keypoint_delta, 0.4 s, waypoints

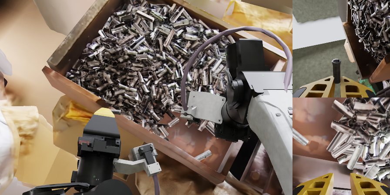R 173 640 203, 5 99 13, 21 -14 97, 18. L -73 531 179, 8 17 98, -18 97 -15, 5. Camera 702, 0 93 37, 100 0 0

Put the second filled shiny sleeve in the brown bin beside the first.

R509515506497501515517497507 L500500500501495501499505499
